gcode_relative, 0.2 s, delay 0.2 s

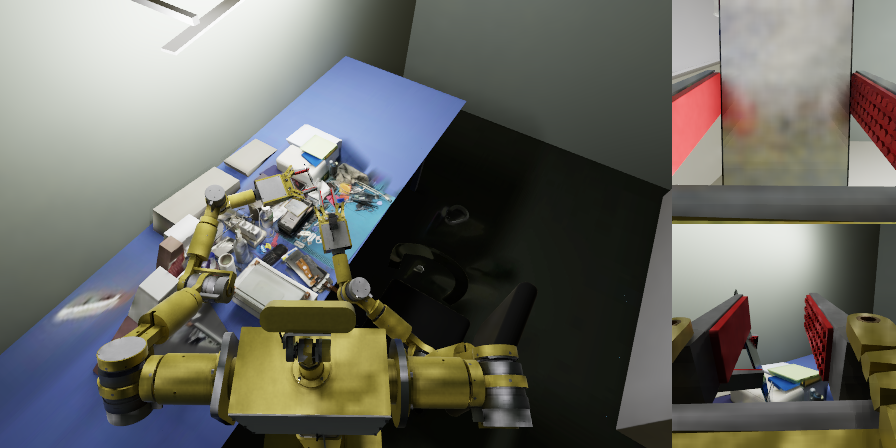R 626 -9 329, 94 21 26, 21 -98 3, 34. L 744 50 270, 44 -90 -7, 85 39 35, 71. Camera -185 -44 1312, 57 0 -82, 1 -100 1

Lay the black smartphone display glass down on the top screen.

T1 G91 G1 X0.0 Y0.8 Z-0.5 A0.0 B0.3 C0.2 S35.9
T2 G91 G1 X0.0 Y0.0 Z0.0 A0.0 B0.0 C0.0 S63.0
